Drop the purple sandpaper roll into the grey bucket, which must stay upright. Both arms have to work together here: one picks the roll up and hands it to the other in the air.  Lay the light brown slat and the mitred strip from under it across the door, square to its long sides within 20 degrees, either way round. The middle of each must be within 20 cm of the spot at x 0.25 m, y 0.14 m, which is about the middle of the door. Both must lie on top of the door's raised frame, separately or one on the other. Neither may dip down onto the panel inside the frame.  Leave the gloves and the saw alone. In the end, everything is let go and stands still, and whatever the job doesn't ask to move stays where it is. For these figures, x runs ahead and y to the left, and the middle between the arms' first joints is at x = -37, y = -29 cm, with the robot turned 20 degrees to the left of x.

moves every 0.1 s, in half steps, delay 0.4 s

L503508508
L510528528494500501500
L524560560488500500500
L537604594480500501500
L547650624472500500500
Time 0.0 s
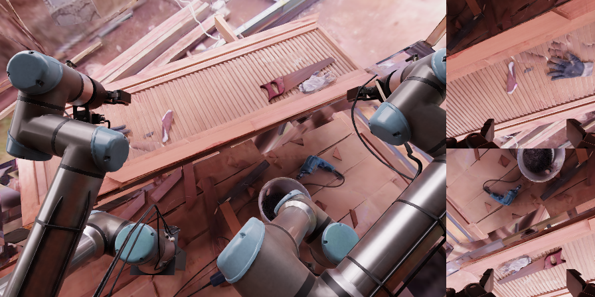C561 R598647376504587549400501505088 L411648379500587549400500499088

L553700643465500501500
L543668613472500500500
L541702613468498500500
L538734606466498499500
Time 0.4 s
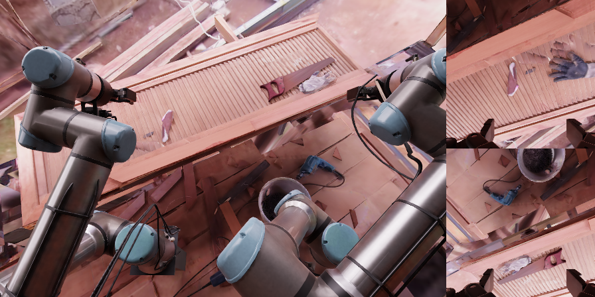C561 R598647376504587549400501505088 L414654385499589545400500499088

L529694581472498500500
L528728577468498500500
L523752564466498499500
L516706547472498498500
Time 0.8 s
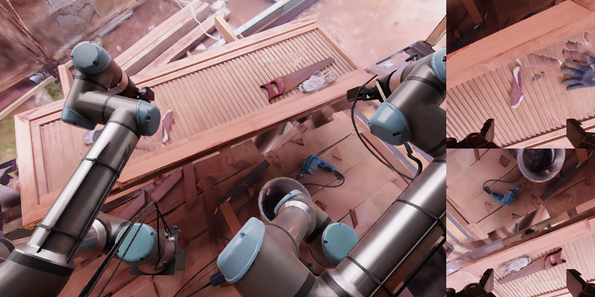C561 R598647376504587549400501505088 L420676400499594533400499499088

L513726534470496498500
L507730519470496498500
L505730507470496498500
L503712496472496498500
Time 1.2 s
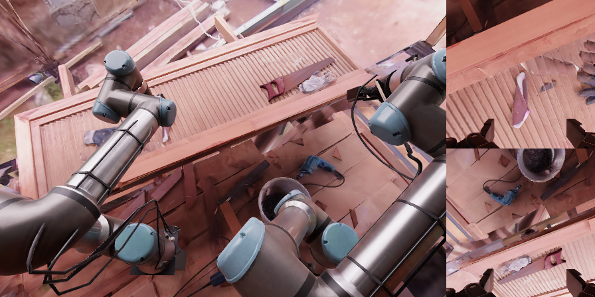C561 R598647376504587549400501505088 L423703410499598520400499498088

L501666492478498499500
L499612490486498500500
L499566494492498499500
L499534496
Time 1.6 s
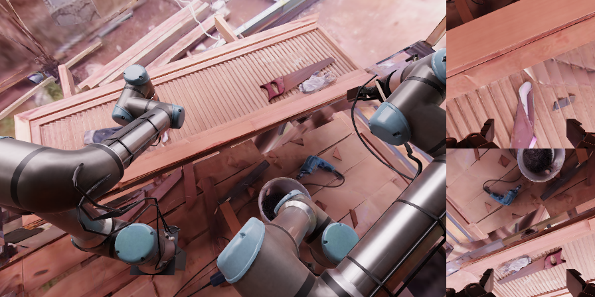C561 R598647376504587549400501505088 L425730414500600508400500497088

L500516498
L500508498
L500504500
hold
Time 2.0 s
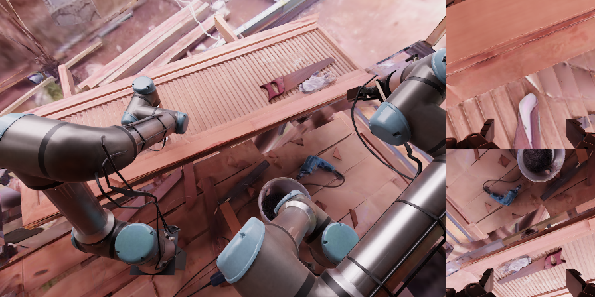C561 R598647376504587549400501505088 L425745413500600501400500496088

hold
hold
hold
hold
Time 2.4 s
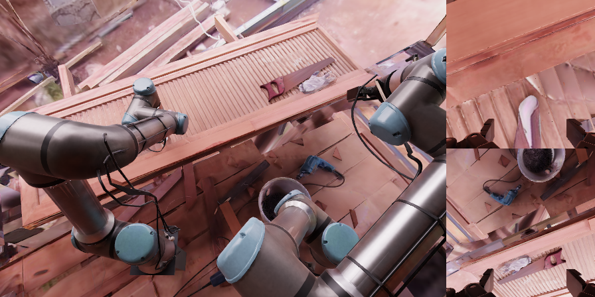C561 R598647376504587549400501505088 L425747412500600500400500496088

L500504500500502500464
L500506500500502500464
L500510500500502500464
L500512500
L500514498500502500472
L500512500500502500488
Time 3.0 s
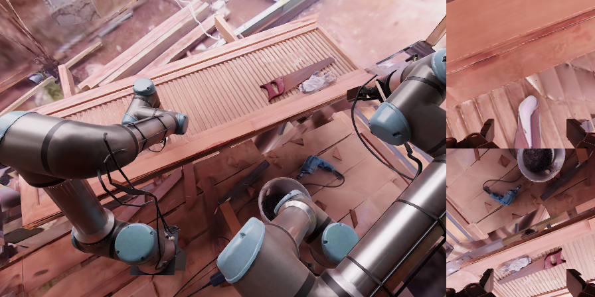C561 R598647376504587549400501505088 L425747412500600500400500496088

L500512498
L500510500
L500510498
L500510498
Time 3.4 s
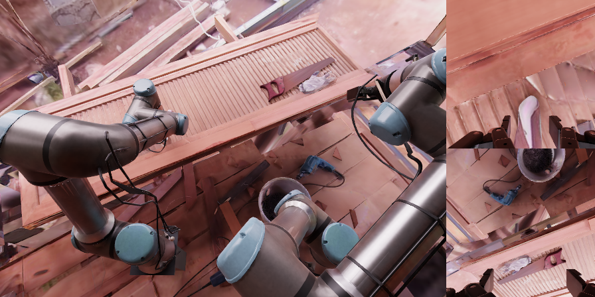C561 R598647376504587549400501505088 L425748412500600500400500496051

L500510498
L500510500
L502510500
L502510500500502502500
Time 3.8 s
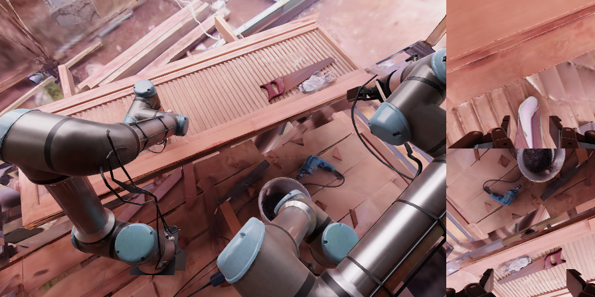C561 R598647376504587549400501505088 L425749412500600500400500497052

L502508498
L500508498
L500508498
L500506500
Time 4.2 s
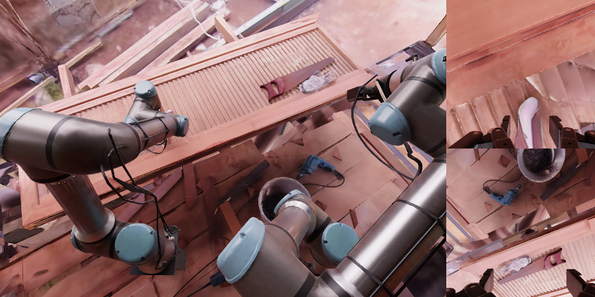C561 R598647376504587549400501505088 L425751413500600500400500497052

L500506500
hold
hold
hold
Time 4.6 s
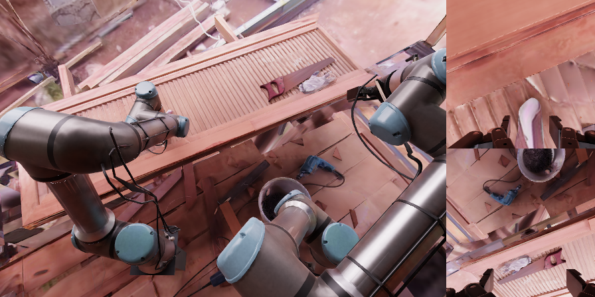C561 R598647376504587549400501505088 L425751412500600500400500497052

hold
L500500498500502500460
L500500498500502500460
L500498500500502500460
hold
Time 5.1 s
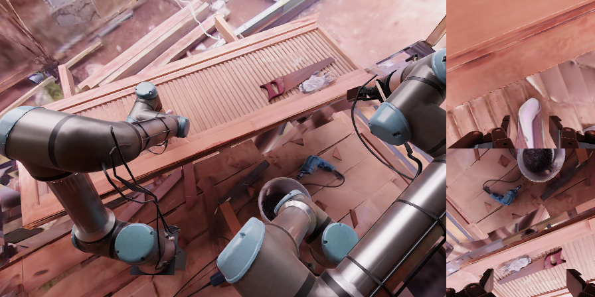C561 R598647376504587549400501505088 L425752413500600500400500497052

L500498500500500500460
L500500500
hold
hold
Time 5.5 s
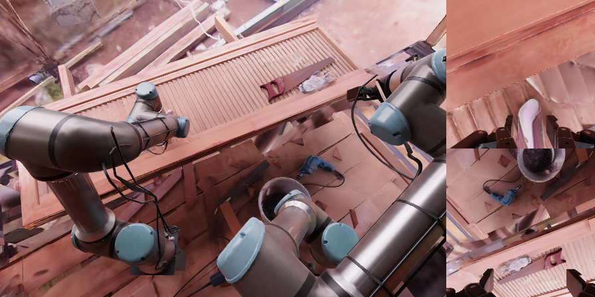C561 R598647376504587549400501505088 L425752412500600500400500498037

L500500500500500500514
L500484500500500500471
L500468500500500500471
L500438500500500500471
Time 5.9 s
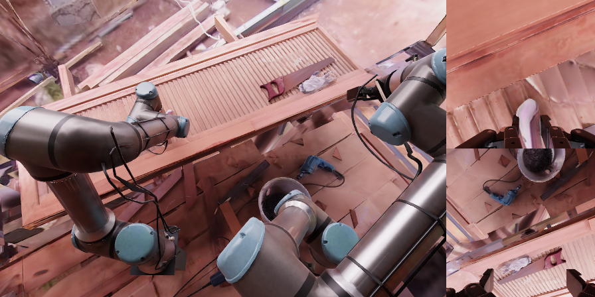C561 R598647376504587549400501505088 L425752412500600500400500498029

L500412502
L500422502500500500468
L500442502500500500485
L500464502
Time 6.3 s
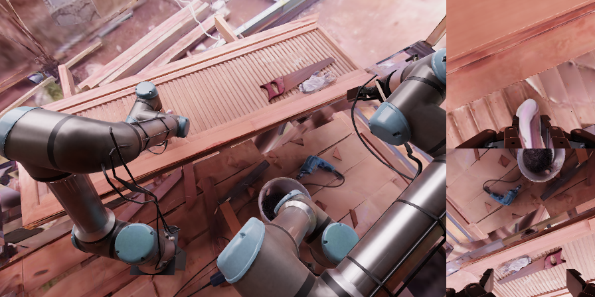C561 R598647376504587549400501505088 L425751412499600500400499498031

L500500500
L500500500
hold
hold
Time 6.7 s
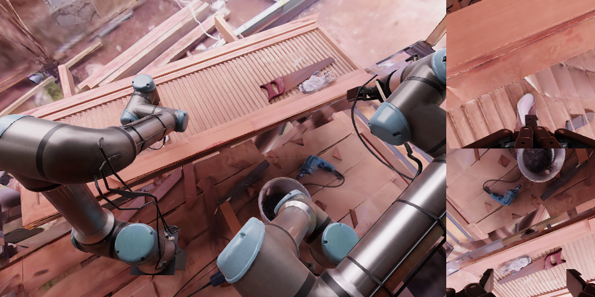C561 R598647376504587549400501505088 L425742412499600500400499498000

hold
hold
L500502500500500500540
L500504500500500500540
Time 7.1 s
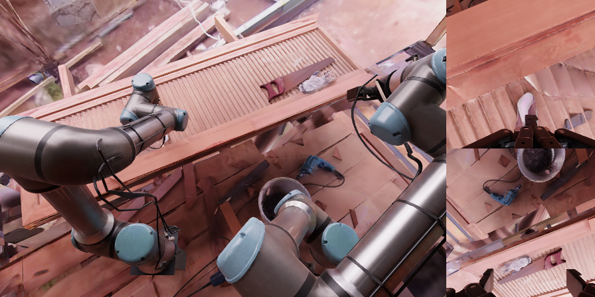C561 R598647376504587549400501505088 L425742412499600500400499498000

L500506500500500500540
L500508500500500500540
L500506500500500500535
L500506500500500500519
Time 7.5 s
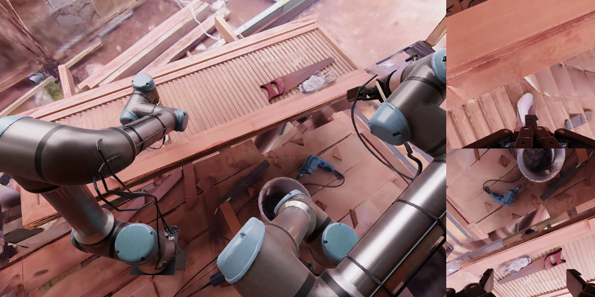C561 R598647376504587549400501505088 L425742412499600500400499498000

L500506500
L500508500
L500508500
L500508502
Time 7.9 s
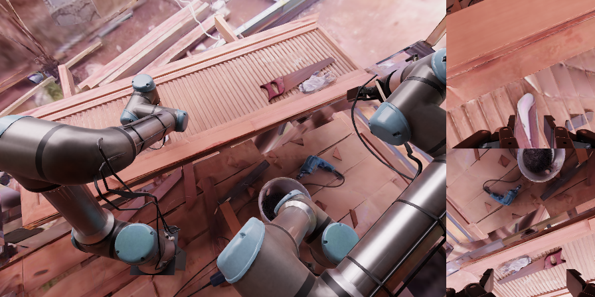C561 R598647376504587549400501505088 L425743412499600500400499498039

L500508502
L500508502
L500508500
L500508500
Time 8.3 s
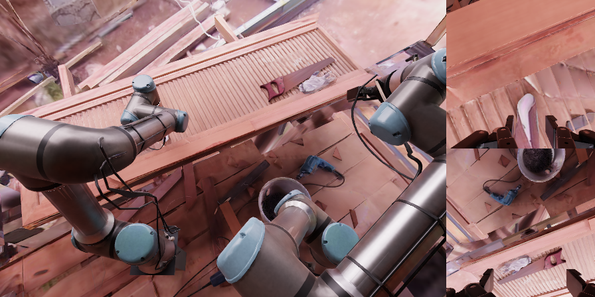C561 R598647376504587549400501505088 L425743412499600500400499498043

L500508500
L500508500
L500508500
L500508500
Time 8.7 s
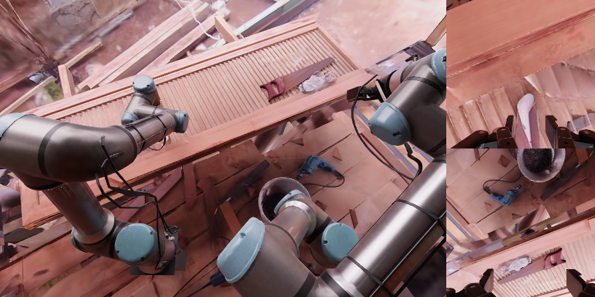C561 R598647376504587549400501505088 L425744412499600500400499498043

L500508500
L500508500
L500508500
L500510502
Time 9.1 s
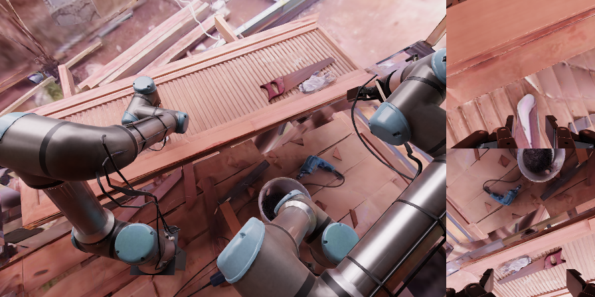C561 R598647376504587549400501505088 L425745412499600500400499498043

L500510502
L500508502
L500508500
L500508500
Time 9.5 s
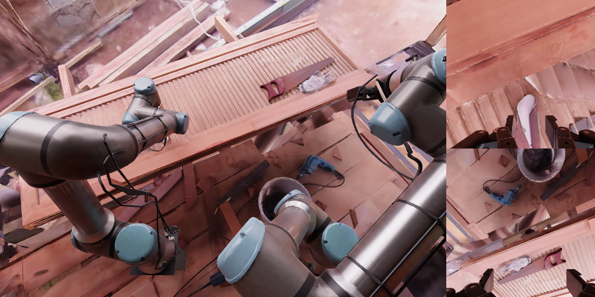C561 R598647376504587549400501505088 L425746412499600500400499498043

L500508500
L500508500
L500508500
L500508500
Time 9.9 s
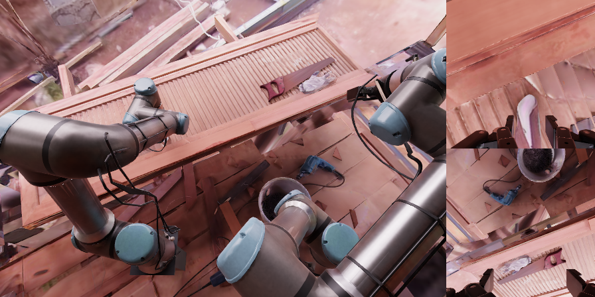C561 R598647376504587549400501505088 L425747413499600500400499498043

L500508500
L500508500
L500508500
L500508502
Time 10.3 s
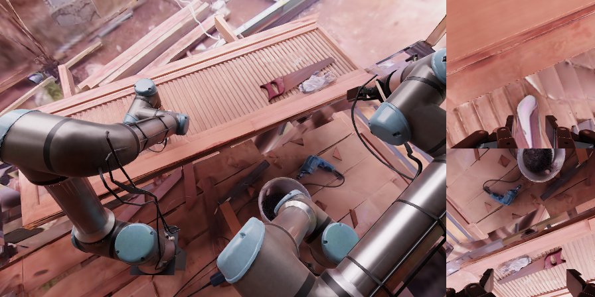C561 R598647376504587549400501505088 L425748413499600500400499498043

L500506502
L500506502
L500508500
L500508500
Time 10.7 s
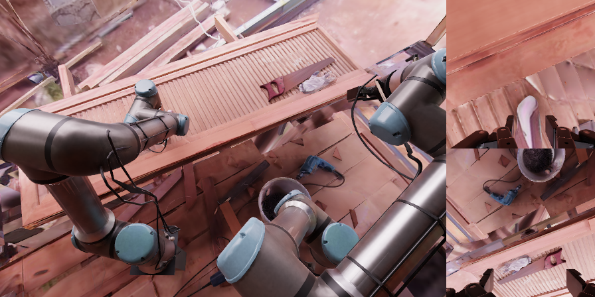C561 R598647376504587549400501505088 L425749413499600500400499498043

L500506500
L500506500
L500504500
L500504500
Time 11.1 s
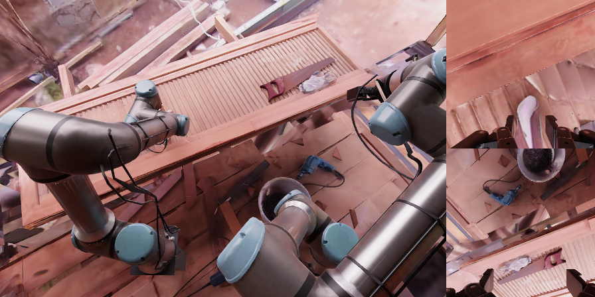C561 R598647376504587549400501505088 L425750413499600500400499498043

L500504500
hold
L500504500
hold
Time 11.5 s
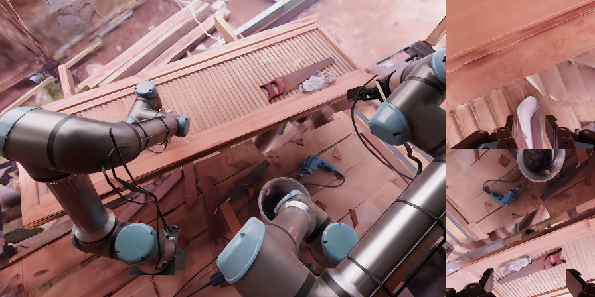C561 R598647376504587549400501505088 L425751413499600500400499498043

L500504500
hold
L500504500
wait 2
L500504500
hold
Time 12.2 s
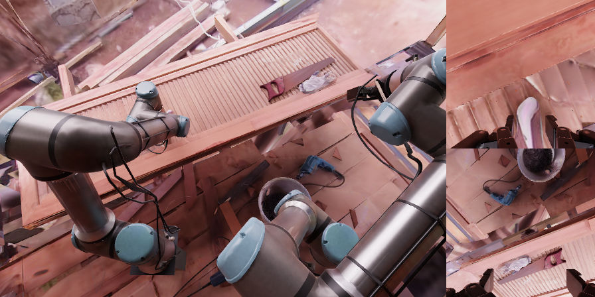C561 R598647376504587549400501505088 L425752413499600500400499498043

hold
L500504500
L500500500
hold
L500498500
L500496498
L500494498
L500494498
L500492498
L500490500
L500490502
L500490502
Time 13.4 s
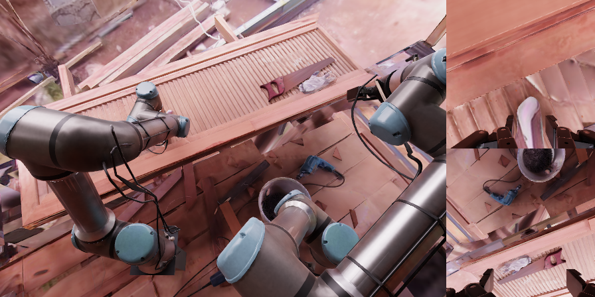C561 R598647376504587549400501505088 L425752413499600500400499498043

L500492502
L500492502
L500494502
L500494502
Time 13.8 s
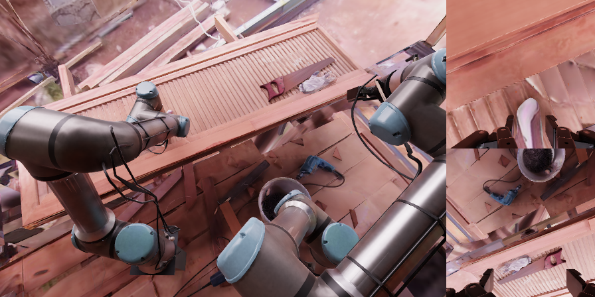C561 R598647376504587549400501505088 L425752412499600499400499498043

L500496502
hold
hold
hold
hold
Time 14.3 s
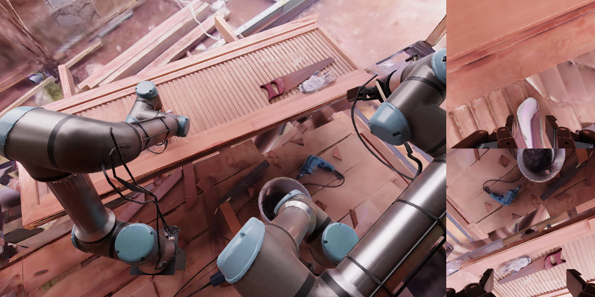C561 R598647376504587549400501505088 L425751412499600500400499498043

hold
L500502500500500500460
L500504500500500500460
L500504500500500500460
hold
L500504500500500500465
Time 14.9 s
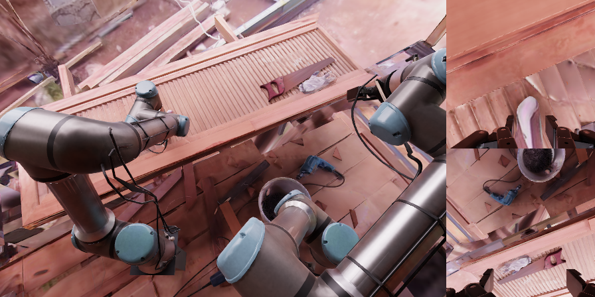C561 R598647376504587549400501505088 L425751413499600500400499498043

L500502498500500500472
L500502498500500500472
L500502498500500500472
hold
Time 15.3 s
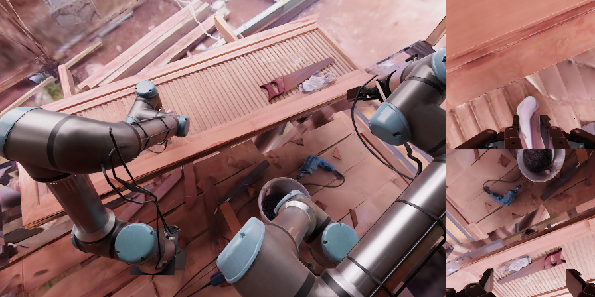C561 R598647376504587549400501505088 L425751413500600500400500498028

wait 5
L500500498
L500498498
L500496498
L500494498
L500492498
L500490498
L500492498
L500492500
L500494500
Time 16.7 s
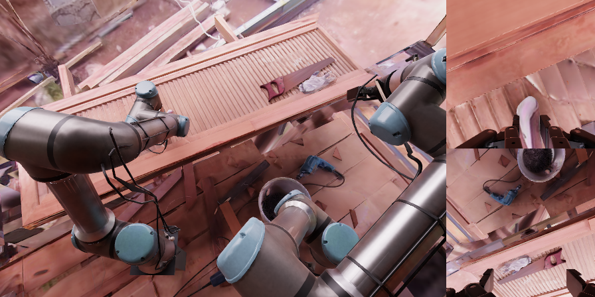C561 R598647376504587549400501505088 L425751413500600500400500498028

L500496500
L502496500
hold
hold
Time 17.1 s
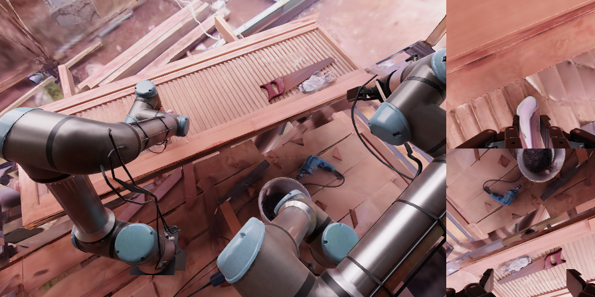C561 R598647376504587549400501505088 L425750413499600500400499498028

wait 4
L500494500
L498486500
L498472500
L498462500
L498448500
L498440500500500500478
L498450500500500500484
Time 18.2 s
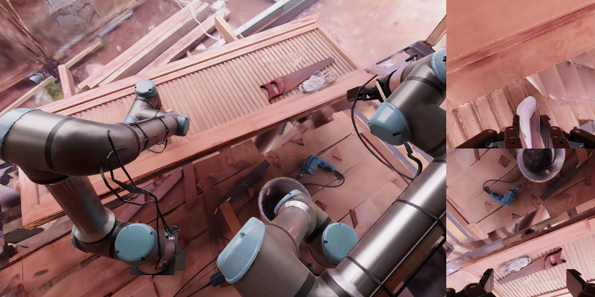C561 R598647376504587549400501505088 L425749413500600500400500498028

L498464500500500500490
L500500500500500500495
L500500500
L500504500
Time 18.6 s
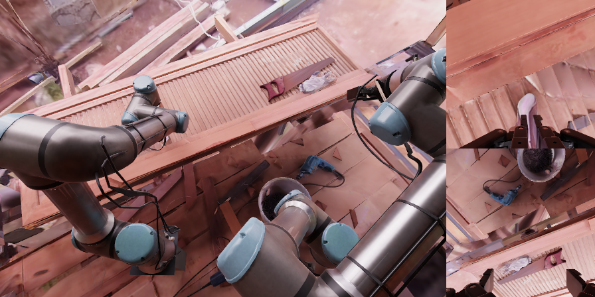C561 R598647376504587549400501505088 L425743413500600500400500498008

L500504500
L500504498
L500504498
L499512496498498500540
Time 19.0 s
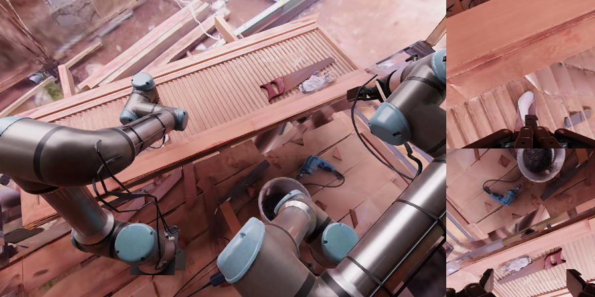C561 R598647376504587549400501505088 L425741413500600500400500498000

L499520492498496500540
L499524490498496500540
L499524492498496500540
L499524492500498500539
L499522494500498500524
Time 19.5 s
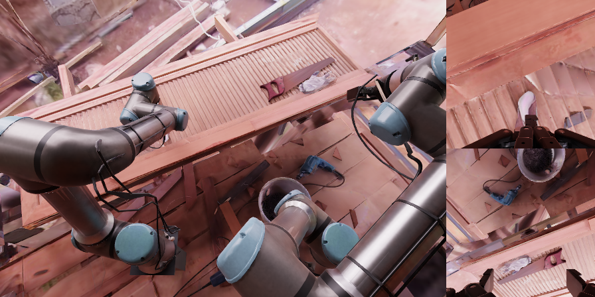C561 R598647376504587549400501505088 L425741413500600500400500498000

L501522494500498500508
L501522494500500500507
L501520494
L501518496
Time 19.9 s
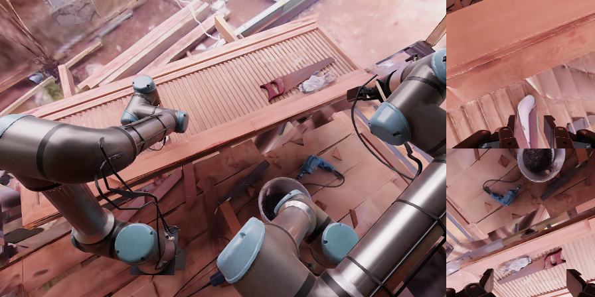C561 R598647376504587549400501505088 L425744412500600500400500497039

L501516496
L501514496
L501514496
L498512498
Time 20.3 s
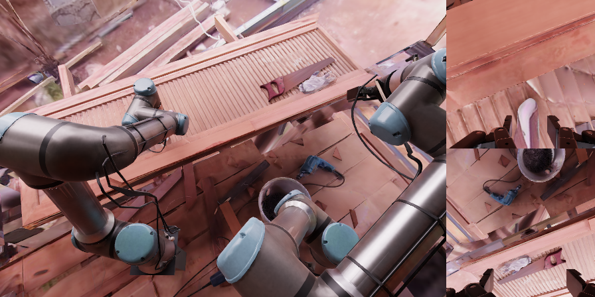C561 R598647376504587549400501505088 L425747411500600500400500496047

L498512498
L498510498
L498508498
L500508498
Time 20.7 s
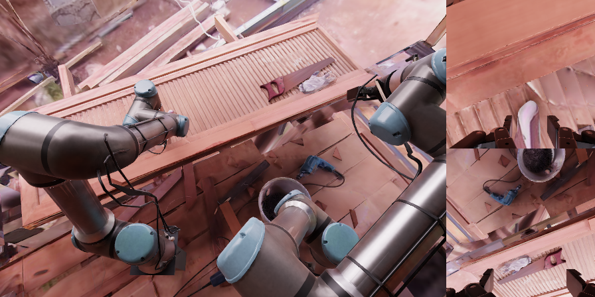C561 R598647376504587549400501505088 L425748411500600500400500496047

L500508498
L500508500
L500508500
L500508500
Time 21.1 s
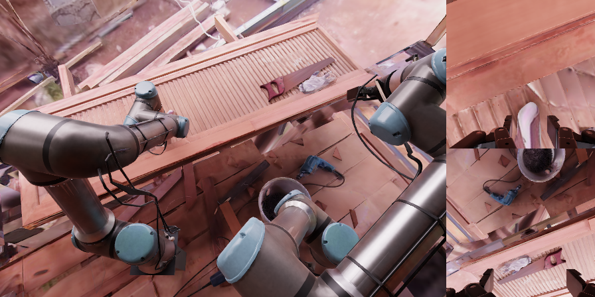C561 R598647376504587549400501505088 L425749410500600500400500497047

L500510500
L500510500
L500510500
L500506500
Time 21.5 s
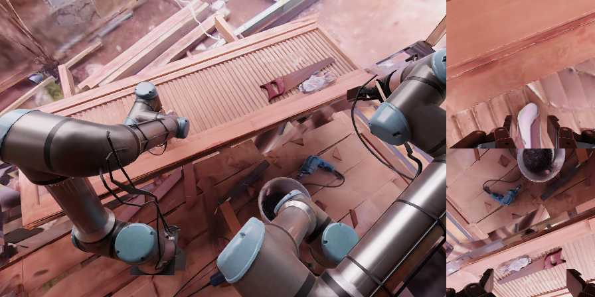C561 R598647376504587549400501505088 L425750410500600500400500497047

L500504500
hold
hold
hold
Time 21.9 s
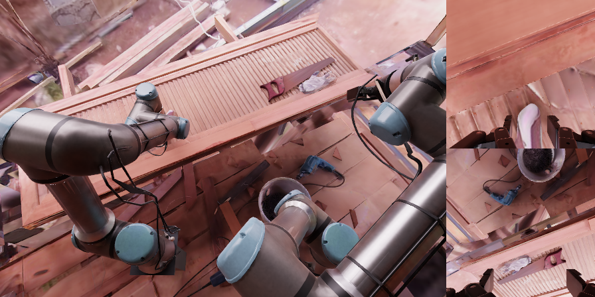C561 R598647376504587549400501505088 L425751410500600500400500497047

L498500498500500500460
L498500500500500500460
L498500500500500500460
hold
L500498500500500500461
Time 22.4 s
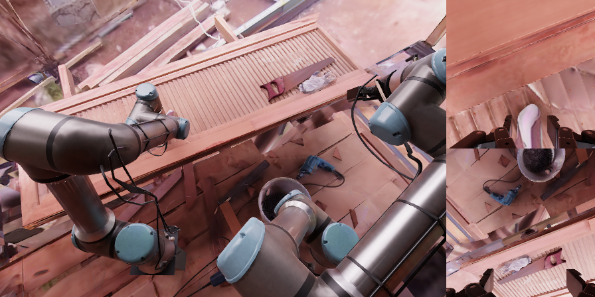C561 R598647376504587549400501505088 L425752410500600500400500497047

L500498500500500500472
L500498500500500500472
L500498500500500500472
L500496500
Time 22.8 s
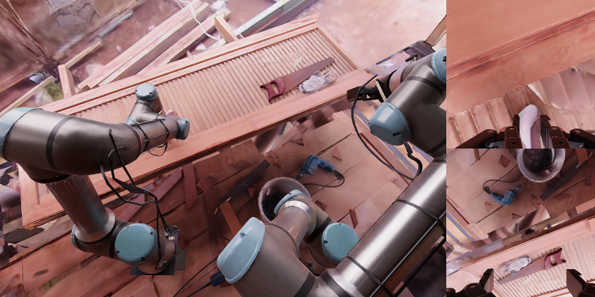C561 R598647376504587549400501505088 L425752410500600500400500497028

L500494500
L500490500
L500486502
L500480502
L500474502
L502468502
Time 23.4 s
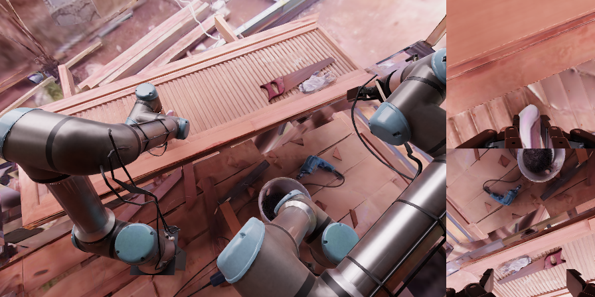C561 R598647376504587549400501505088 L425752410500600499400500497028

L502464502
L502460502
L502460502
L502462502
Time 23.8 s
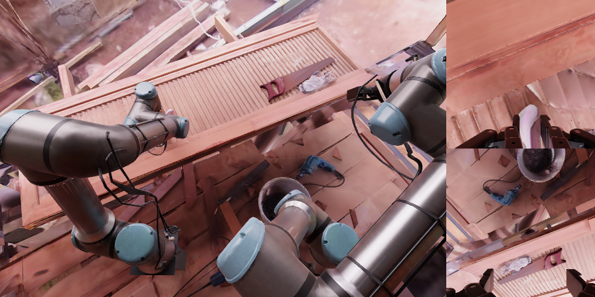C561 R598647376504587549400501505088 L425750410500600499400500497028

L502464502
L502474502
L502482502
L500490502
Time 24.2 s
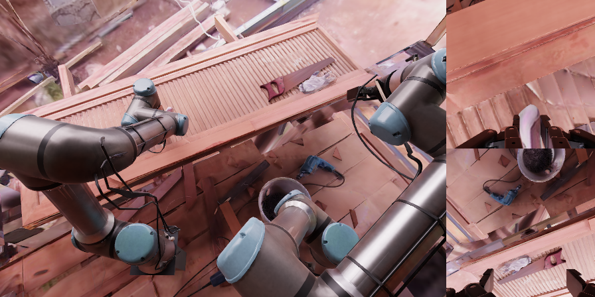C561 R598647376504587549400501505088 L425746410500600499400500497028

L500494502
hold
hold
hold
